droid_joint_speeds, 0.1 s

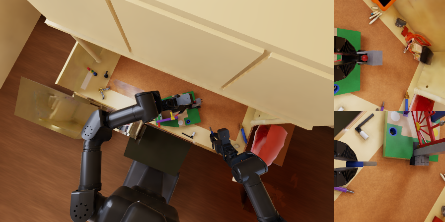R joints 69 -118 -71 -107 -103 58 -6, 490 -232 124, 33 27 -90, 63 -78 0, 11. L joints -86 26 -69 -82 72 64 -6, 606 -19 188, 40 -54 -74, -82 -57 -3, 10. Camera 413 46 1126, 11 4 -99, 38 -93 0

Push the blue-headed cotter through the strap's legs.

[-0.02, -0.16, -0.02, 0.13, -0.11, 0.02, -0.04, 1.00, 0.00, 0.00, 0.00, 0.00, 0.00, 0.00, 0.00, 1.00]
